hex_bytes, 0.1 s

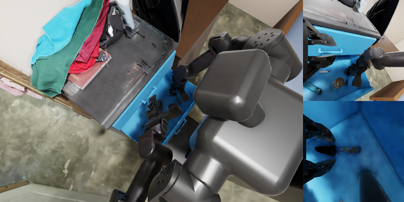R 169 1231 403, -1 100 1, -92 0 -39, 61. L 24 883 254, 2 64 77, 65 58 -50, 30. Camera 835, 0 96 27, 100 0 0

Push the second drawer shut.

7F38097FC80080080065D800800800800800800B4F
